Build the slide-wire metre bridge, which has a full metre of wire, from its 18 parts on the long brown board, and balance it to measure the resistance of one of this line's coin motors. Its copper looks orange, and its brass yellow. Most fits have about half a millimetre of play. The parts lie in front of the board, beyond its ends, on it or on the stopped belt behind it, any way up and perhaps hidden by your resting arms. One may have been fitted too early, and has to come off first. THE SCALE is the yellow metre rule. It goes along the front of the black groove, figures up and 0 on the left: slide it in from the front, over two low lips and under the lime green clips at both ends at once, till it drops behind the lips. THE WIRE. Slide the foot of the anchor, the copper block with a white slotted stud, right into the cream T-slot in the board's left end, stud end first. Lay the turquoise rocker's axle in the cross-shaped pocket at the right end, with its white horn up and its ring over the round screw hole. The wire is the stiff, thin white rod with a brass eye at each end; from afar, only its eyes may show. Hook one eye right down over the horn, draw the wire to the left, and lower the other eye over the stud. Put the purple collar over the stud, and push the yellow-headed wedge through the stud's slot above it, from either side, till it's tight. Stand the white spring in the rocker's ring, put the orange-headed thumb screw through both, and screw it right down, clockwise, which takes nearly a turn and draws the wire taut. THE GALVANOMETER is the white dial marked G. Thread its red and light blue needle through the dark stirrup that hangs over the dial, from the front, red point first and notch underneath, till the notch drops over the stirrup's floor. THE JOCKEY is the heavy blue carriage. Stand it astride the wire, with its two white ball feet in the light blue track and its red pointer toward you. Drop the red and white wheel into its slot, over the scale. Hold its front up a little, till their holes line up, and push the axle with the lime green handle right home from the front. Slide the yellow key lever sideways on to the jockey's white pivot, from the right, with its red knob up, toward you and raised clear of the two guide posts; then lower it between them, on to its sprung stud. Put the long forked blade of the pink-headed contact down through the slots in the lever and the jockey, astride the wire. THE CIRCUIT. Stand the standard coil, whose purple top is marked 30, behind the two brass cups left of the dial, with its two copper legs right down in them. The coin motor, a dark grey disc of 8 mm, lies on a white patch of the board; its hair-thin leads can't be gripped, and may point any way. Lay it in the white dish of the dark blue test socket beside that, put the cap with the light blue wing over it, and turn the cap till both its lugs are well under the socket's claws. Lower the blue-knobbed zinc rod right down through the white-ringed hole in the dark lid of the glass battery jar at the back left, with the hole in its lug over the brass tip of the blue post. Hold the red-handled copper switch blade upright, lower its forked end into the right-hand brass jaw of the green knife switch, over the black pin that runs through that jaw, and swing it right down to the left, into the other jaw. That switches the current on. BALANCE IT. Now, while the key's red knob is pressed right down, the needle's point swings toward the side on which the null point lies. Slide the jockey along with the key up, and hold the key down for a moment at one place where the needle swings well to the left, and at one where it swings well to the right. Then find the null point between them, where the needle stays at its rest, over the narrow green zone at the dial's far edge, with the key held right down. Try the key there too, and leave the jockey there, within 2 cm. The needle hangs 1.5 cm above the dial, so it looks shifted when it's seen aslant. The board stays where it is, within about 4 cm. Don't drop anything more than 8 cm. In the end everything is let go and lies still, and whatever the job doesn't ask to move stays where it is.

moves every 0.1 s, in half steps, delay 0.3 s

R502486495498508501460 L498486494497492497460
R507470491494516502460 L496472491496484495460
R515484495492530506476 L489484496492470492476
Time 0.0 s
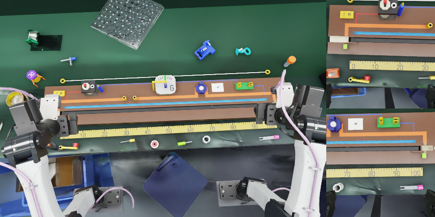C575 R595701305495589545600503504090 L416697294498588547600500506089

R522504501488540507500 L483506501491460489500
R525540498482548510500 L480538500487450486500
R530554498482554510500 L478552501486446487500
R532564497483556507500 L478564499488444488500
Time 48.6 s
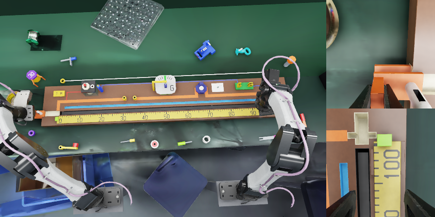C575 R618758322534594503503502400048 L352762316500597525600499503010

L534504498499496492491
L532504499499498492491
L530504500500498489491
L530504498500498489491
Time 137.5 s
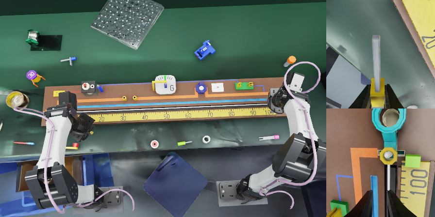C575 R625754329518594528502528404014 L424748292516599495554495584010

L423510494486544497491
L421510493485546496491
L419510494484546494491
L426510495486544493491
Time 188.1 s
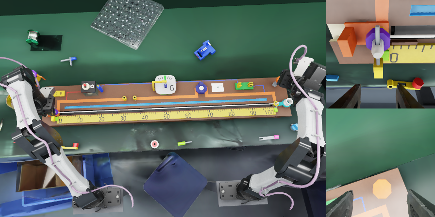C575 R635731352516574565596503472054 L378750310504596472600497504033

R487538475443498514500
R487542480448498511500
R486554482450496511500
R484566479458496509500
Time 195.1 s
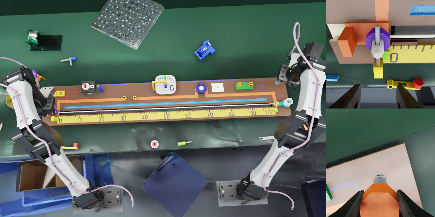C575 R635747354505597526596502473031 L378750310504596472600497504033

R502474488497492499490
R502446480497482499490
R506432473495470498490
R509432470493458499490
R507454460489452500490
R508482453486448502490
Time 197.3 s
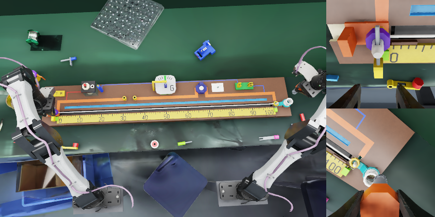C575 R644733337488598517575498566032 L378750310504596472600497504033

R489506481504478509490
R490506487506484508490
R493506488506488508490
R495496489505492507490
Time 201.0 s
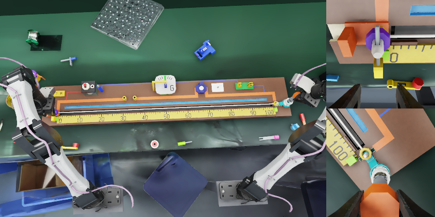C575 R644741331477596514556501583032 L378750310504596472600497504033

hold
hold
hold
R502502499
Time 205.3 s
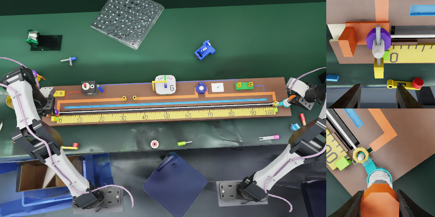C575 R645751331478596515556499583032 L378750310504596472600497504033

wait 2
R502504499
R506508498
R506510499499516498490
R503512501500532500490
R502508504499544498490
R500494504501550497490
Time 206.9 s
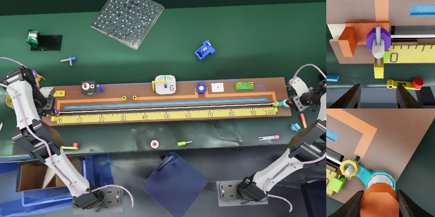C575 R645756330484596523588503548032 L378750310504596472600497504033

R505494502500558496490
R505496502499558494490
R505496502499558494490
R505496502500558496490
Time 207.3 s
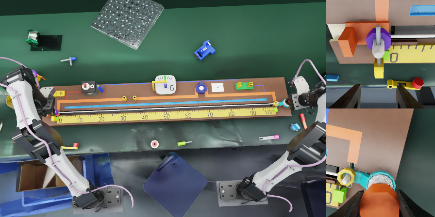C575 R645756330491596526597503522032 L378750310504596472600497504033

R504496500500558496490
R504496500500560496490
R504496500500544496490
R503496501500526496490
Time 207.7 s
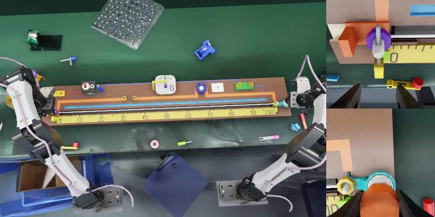C575 R645756330499596527600503495032 L378750310504596472600497504033

R503496501500514496490
R500496500500506496490
R500496500
R500496500
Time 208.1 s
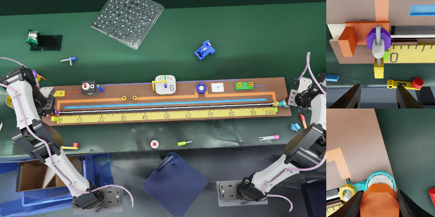C575 R646756330503597526597503475032 L378750310504596472600497504033

R500496500
R500496500
R500496500
R502496499
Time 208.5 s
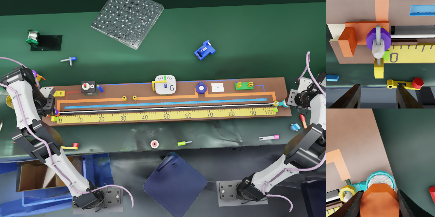C575 R646756330505596526596502473032 L378750310504596472600497504033

R502496499
R502496499
R500496500
R502498499500530500490
R502502499500562500490
R503502501500588500490
R504502500501602502490
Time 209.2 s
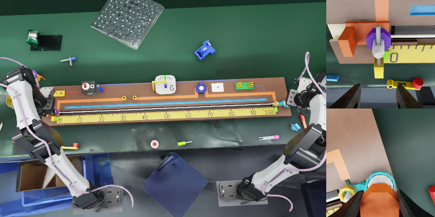C575 R646756330506596526596502472032 L378750310504596472600497504033

R506502499503608501490
R506502498503612503490
R504502500503614503490
R506504499502616504490
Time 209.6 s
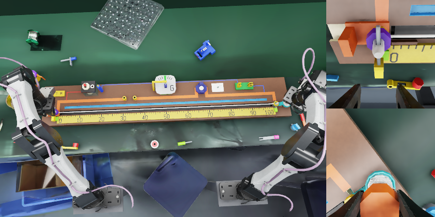C575 R646756330516596521579500439032 L378750310504596472600497504033

R506504498502616504490
R504504498501616502490
R503502497501616502490
R501502497500616500490
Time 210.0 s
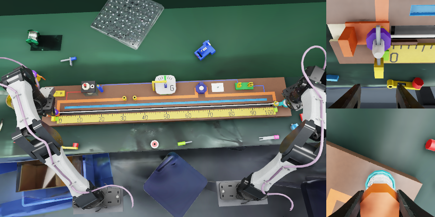C575 R646756330524596513543501410032 L378750310504596472600497504033

R500502496500616500490
R498502496500616500490
R500502496500616500490
R501502493499616498490
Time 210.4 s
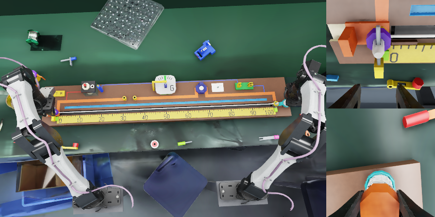C575 R646757329525597497483501401031 L378750310504596472600497504033

R500502496501584497490
R500502496501554497490
R501502497502530499490
R503500497500516500490
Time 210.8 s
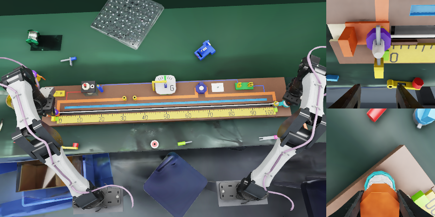C575 R645757329520597484436500423032 L378750310504596472600497504033

R504500498499510503490
R504500498499508503490
hold
hold
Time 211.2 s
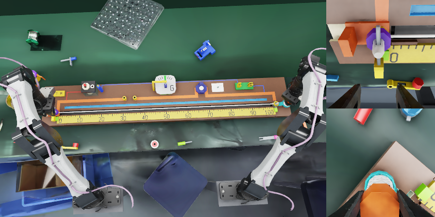C575 R645757329519597482425502434032 L378750310504596472600497504033

hold
hold
hold
hold
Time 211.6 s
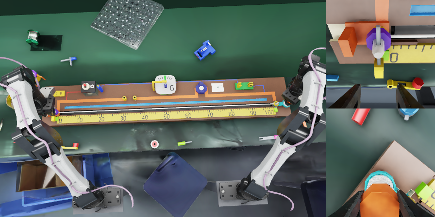C575 R645757329518597481423501436032 L378750310504596472600497504033

hold
R500500500499498498525
R500498500499498498525
R502498499499498498523
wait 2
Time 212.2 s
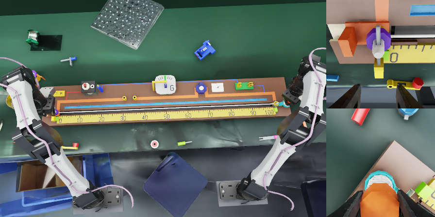C575 R645757329517597481423501436044 L378750310504596472600497504033

hold
R504494505502462499500
R505490511503424503500
R506486513506394504500
R510470522513378505500
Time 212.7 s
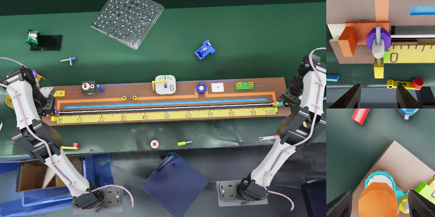C575 R645757329517597481424501435056 L378750310504596472600497504033

R509462527518370505500
R509466527518366505500
R510474522514366507500
R507478521512364508500
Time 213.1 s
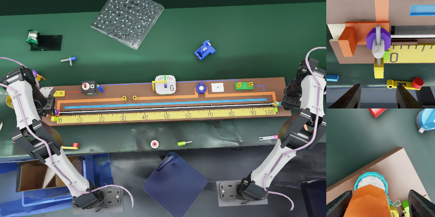C575 R644759327518597485454495411056 L378750310504596472600497504033

R505478522510364509500
R503476518509362507500
R499476518507362506500
R496474515507362506500
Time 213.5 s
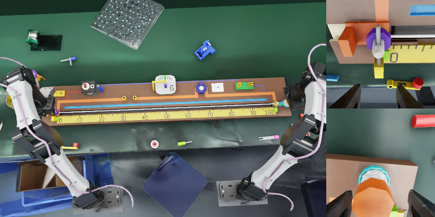C575 R645757328514599500522497403056 L378750310504596472600497504033

R495474513504362505500
R497474512502362506500
R498478512502362504500
R497492508497362503500
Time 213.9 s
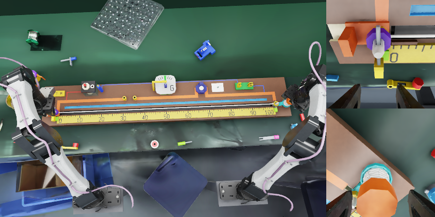C575 R645757328506600505576499435056 L378750310504596472600497504033

R493508503491362504500
R490514502488362503500
R492512501489362500500
R491508499490362498500
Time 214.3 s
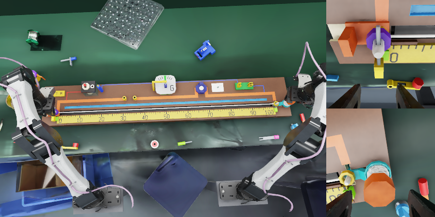C575 R646752330502600507600498495056 L378750310504596472600497504033

R495508498493362499500
R494508502496362500500
R493514505498362501500
R493518505498362501500
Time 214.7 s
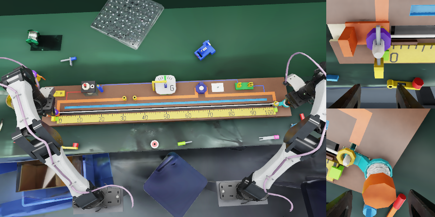C575 R646753329500600501583499555056 L378750310504596472600497504033

R491518504498398501500
R492518506499436503500
R491518504499466503500
R491518504499480503500
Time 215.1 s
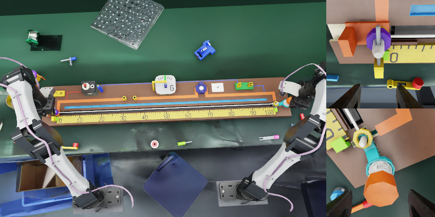C575 R646753329501600500535500594056 L378750310504596472600497504033

R491516504499488503500
R491516504499492503500
R491516504
R494514502
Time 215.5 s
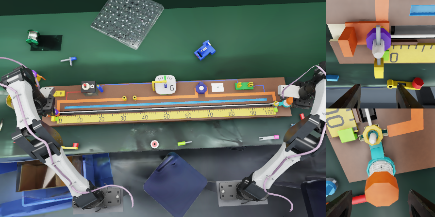C575 R646753329501600500517500599056 L378750310504596472600497504033

R496508502
hold
hold
hold
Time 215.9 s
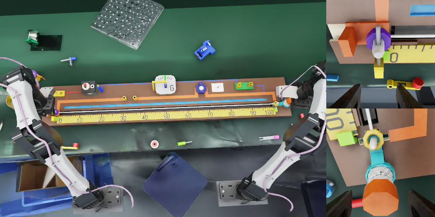C575 R646755330501600499513501599056 L378750310504596472600497504033

hold
hold
R499498498501502502460
R499498498500502500460
R499498498500502500462
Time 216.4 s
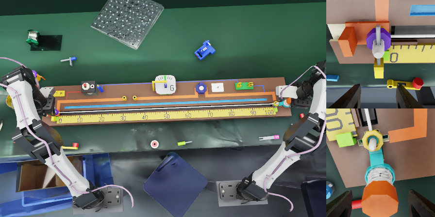C575 R645756330500600499513501599056 L378750310504596472600497504033

R501496497500502500470
R501496497500502500470
R501496497500500500470
R502496499
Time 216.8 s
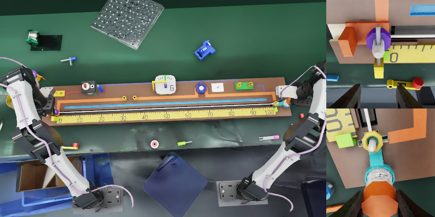C575 R645756330500600499513501599031 L378750310504596472600497504033

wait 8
R498502501500534500490
R498506501500568500490
R498506501500596500490
R500506500500612500490
R500508500501620502490
R500506500503624501490
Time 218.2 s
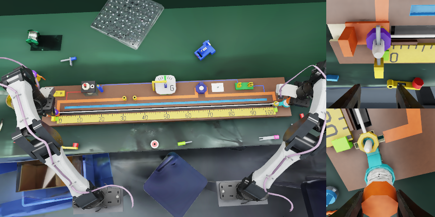C575 R645756330500600499529501596031 L378750310504596472600497504033

R498506501503624501490
R496506502503626501490
R496506502503626501490
R498506501503626501490
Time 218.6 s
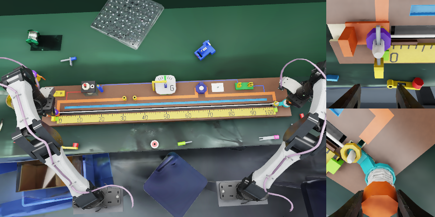C575 R645756330500600499575501566031 L378750310504596472600497504033

R498506501503626501490
R498506501503626501490
R498506501503592501490
R498506501502562499490
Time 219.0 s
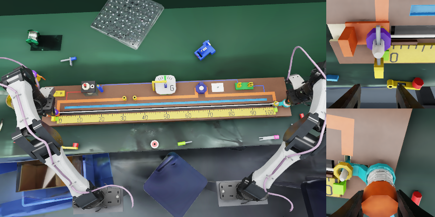C575 R645756329499600499599501514031 L378750310504596472600497504033

R498506501503538501490
R498506501501526502490
R498506501501520502490
R496504502501516502490
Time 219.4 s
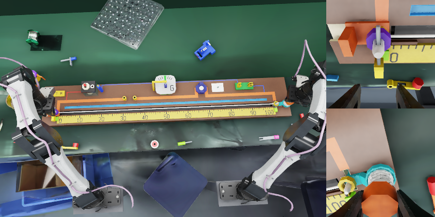C575 R645756329500600500597500476032 L378750310504596472600497504033

R497504499501512502490
R497504499501510502490
R497504499501506502490
R496504500
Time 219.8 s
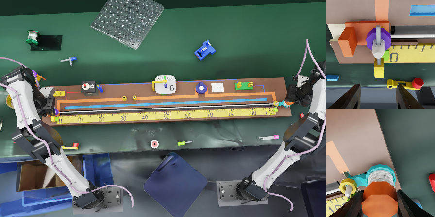C575 R645756330500600500595500470031 L378750310504596472600497504033

R496504500
R496504500
R497504499
R497504499501526502490
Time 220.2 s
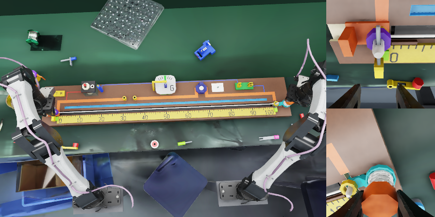C575 R645756330500600501595500468031 L378750310504596472600497504033

R497504499501550502490
R496504500499572503490
R496504500499592503490
R497504497499580503490
R497504497497562503490
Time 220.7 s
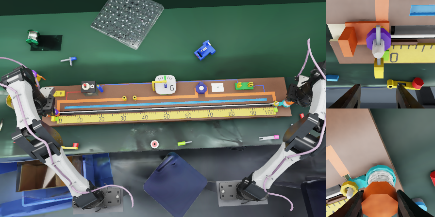C575 R645756330500600501592500462032 L378750310504596472600497504033

R494504496498544505490
R494504496498536505490
R494504496498530505490
R494504496498528505490
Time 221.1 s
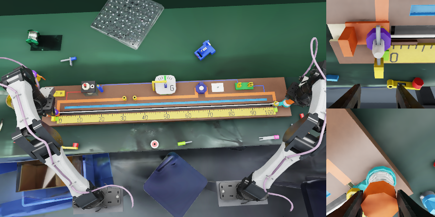C575 R645756330502600502581500442033 L378750310504596472600497504033

R494504496498524505490
R494504496498520505490
R495504498498514505490
R495504498498512505490
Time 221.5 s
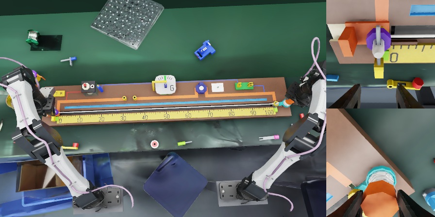C575 R645756330502600502577500436034 L378750310504596472600497504033

R495504498498506505490
R495504498
R494504496
R494504496
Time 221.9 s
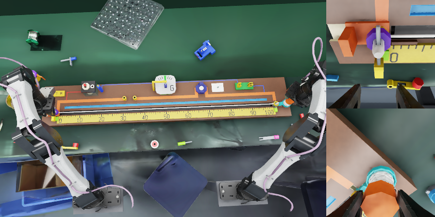C575 R645756330502600501572500431034 L378750310504596472600497504033

R497500499501492502490
R500498500502488499490
R500498500500488500490
R500498500500488500490
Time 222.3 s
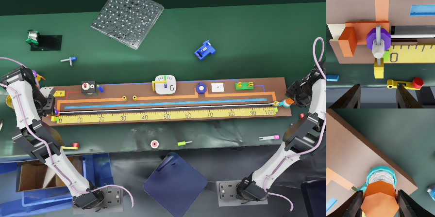C575 R645756330501600501570500428034 L378750310504596472600497504033

R500498500500488500490
R500498500500488500490
R500498500500494500524
R500498500500500500524
R501496502500500500521
R521490508503490486500
R532474513506482478500
R536460513509478475500
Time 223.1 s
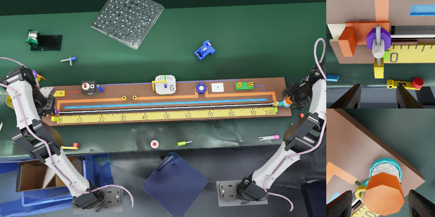C575 R642757328493600499565504424056 L378750310504596472600497504033

R542436517509476475500
R544414522510476472500
R548420525511474471500
R543452514508474473500
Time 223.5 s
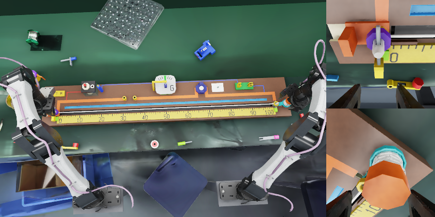C575 R639757327488599497561505421056 L378750310504596472600497504033

R537480504502474475500
R538486508504474474500
R542486512506474473500
R543486514506474473500
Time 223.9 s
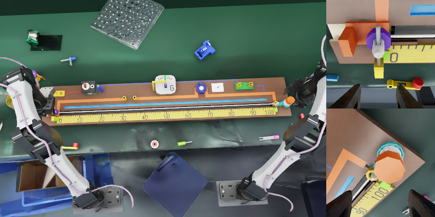C575 R640749329490599500560506421056 L378750310504596472600497504033

R541486515506476473500
R539486514507478475500
R531486511507480480500
R523484508504484485500
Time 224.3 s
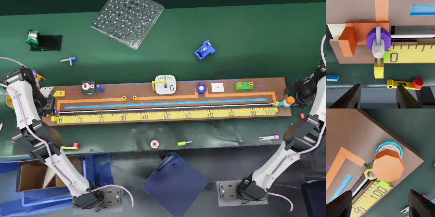C575 R640749328491600499562505422056 L378750310504596472600497504033

R512484503502490490500
R504486500502494495500
R503486501
R500486500
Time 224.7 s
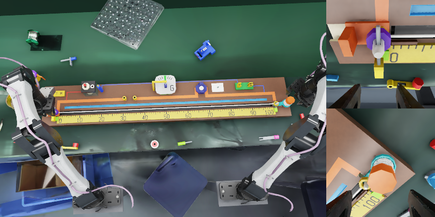C575 R645749330498600500568501426056 L378750310504596472600497504033

R498490501
R496494500
R497498499
hold
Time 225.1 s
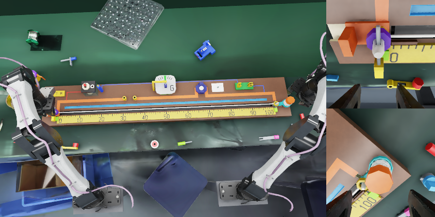C575 R645747330501600501570500428056 L378750310504596472600497504033

hold
R496502500
R496502500
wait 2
L494470502509496507495
L486440504520492515495
L483428492522478521500
L480422485522466525500
